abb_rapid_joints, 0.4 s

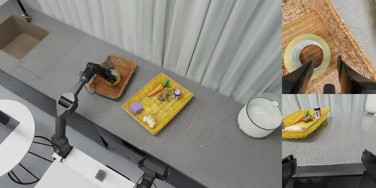R joints 1 -1 0 5 17 3, 174 -279 58, 98 2 -21, 0 -100 -9, 115. L joints -1 120 -118 -16 65 28, 516 226 101, 47 -24 -85, -46 -89 0, 44. Camera -115 -333 1293, 44 24 -86, 48 -88 0
T_ROB_R: MoveAbsJ [1.2,-0.8,0.1,4.5,16.6,3.1], vmax, fine, tool0;
T_ROB_R: g_MoveTo 115.2;
T_ROB_L: MoveAbsJ [-0.5,120.2,-118.3,-16.2,65.3,27.7], vmax, fine, tool0;
T_ROB_L: g_MoveTo 43.6;

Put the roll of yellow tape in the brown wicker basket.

T_ROB_L: MoveAbsJ [0.1,116.6,-119.5,-17.0,66.2,29.0], vmax, fine, tool0;
T_ROB_L: g_MoveTo 43.9;
